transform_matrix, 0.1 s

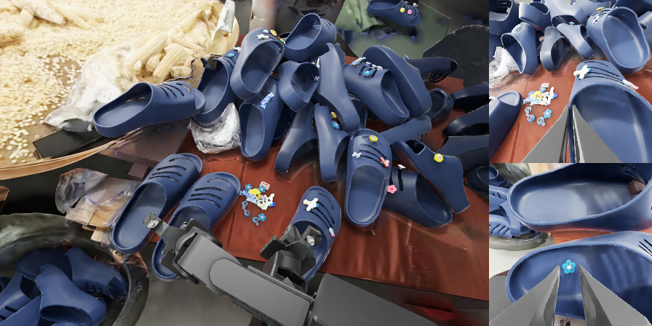R 559 117 48, 40 30 -87, 76 -64 13, 30. L 554 -147 75, 80 -43 -43, -54 -83 -18, 6. Camera 407 60 645, 50 -17 -85, -13 -98 12
right matrix: 0.512 0.759 0.402 0.559 0.709 -0.638 0.300 0.117 0.484 0.132 -0.865 0.048; gripper: 0.030
left matrix: 0.276 -0.535 0.798 0.554 -0.369 -0.826 -0.426 -0.147 0.888 -0.177 -0.425 0.075; gripper: 0.006

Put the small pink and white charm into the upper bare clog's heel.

right matrix: 0.515 0.760 0.397 0.556 0.706 -0.639 0.305 0.122 0.485 0.123 -0.866 0.046; gripper: 0.037
left matrix: 0.277 -0.537 0.797 0.554 -0.370 -0.825 -0.428 -0.147 0.887 -0.176 -0.427 0.075; gripper: 0.000
